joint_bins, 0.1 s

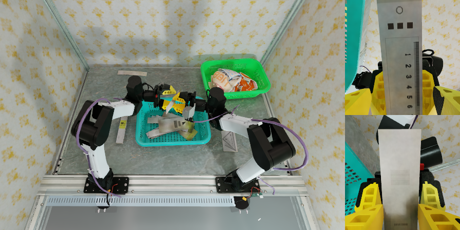R joints 24 93 44 46 -56 -71, 319 -13 217, 18 98 -3, 37 -4 93, 34. L joints -18 112 62 48 75 -110, 351 -5 203, -11 -99 -1, 37 -5 93, 59. Camera -112 3 855, 50 -1 -87, 0 -100 0

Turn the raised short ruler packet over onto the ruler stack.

128 128 128 128 128 128 79 128 128 128 128 128 128 160
